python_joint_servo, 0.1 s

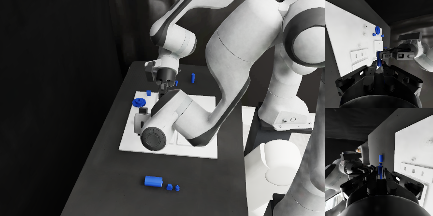R joints 8 13 -5 -135 76 115 -99, 472 -46 159, 0 87 -50, 0 -50 -87, 13. L joints -19 11 7 -139 -84 120 9, 446 -18 160, 0 -87 -49, 1 -49 87, 14. Camera 345 798 880, 11 -76 -64, -99 -15 0
right.servo_j([0.133, 0.230, -0.096, -2.363, 1.325, 2.015, -1.735])
right.gripper.move(0.013)
left.servo_j([-0.328, 0.189, 0.119, -2.426, -1.469, 2.097, 0.164])
left.gripper.move(0.014)

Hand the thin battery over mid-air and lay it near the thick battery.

right.gripper.move(0.034)
left.gripper.move(0.000)
